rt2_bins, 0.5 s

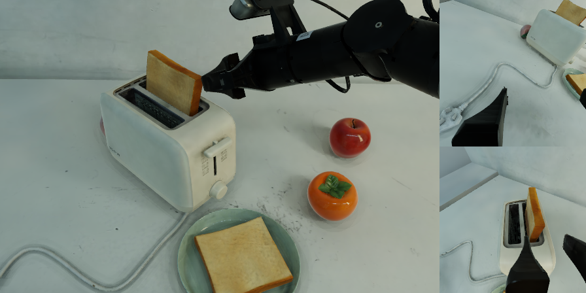R 480 30 236, 52 68 -52, 71 -68 -18, 48. L 168 279 116, 91 -10 -41, 3 -96 29, 100. Camera 30 53 512, 74 -4 -67, -2 -100 3

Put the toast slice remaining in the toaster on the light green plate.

0 144 145 114 130 129 126 138 128 128 128 128 128 128 0
